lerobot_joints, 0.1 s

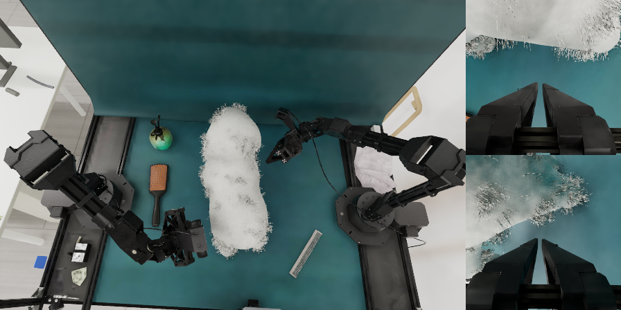R joints -44 -3 37 62 52 -47, 138 -107 160, -29 71 -65, 71 -29 -64, 0. L joints -36 -1 25 40 65 -64, -104 114 160, 43 -42 -80, -90 -26 -34, 0. Camera -256 8 1010, 43 1 -90, 5 -100 2
{"right_j1.pos": -43.6, "right_j2.pos": -3.1, "right_j3.pos": 36.6, "right_j4.pos": 62.0, "right_j5.pos": 51.6, "right_j6.pos": -47.2, "right_grip.pos": 0, "left_j1.pos": -36.2, "left_j2.pos": -0.6, "left_j3.pos": 25.3, "left_j4.pos": 40.5, "left_j5.pos": 65.4, "left_j6.pos": -64.0, "left_grip.pos": 0}

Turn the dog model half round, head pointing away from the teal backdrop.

{"right_j1.pos": -42.9, "right_j2.pos": -2.3, "right_j3.pos": 35.8, "right_j4.pos": 62.2, "right_j5.pos": 51.4, "right_j6.pos": -47.3, "right_grip.pos": 0, "left_j1.pos": -35.5, "left_j2.pos": 0.1, "left_j3.pos": 24.4, "left_j4.pos": 40.4, "left_j5.pos": 65.3, "left_j6.pos": -63.5, "left_grip.pos": 0}
